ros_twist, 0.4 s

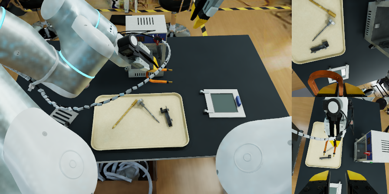R 683 -139 438, 8 34 -94, 99 10 12, 26. L 685 -35 246, 15 -60 -78, 97 -7 23, 7. Camera 76 26 857, 62 -3 -79, -4 -100 1

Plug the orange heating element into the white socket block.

right_twist: {linear: {x: 0.001, y: 0.000, z: 0.001}, angular: {x: 0.00, y: 0.00, z: 0.00}}
right_gripper: {position: 0.025}
left_twist: {linear: {x: -0.083, y: -0.100, z: 0.021}, angular: {x: 0.08, y: -0.56, z: -0.97}}
left_gripper: {position: 0.000}
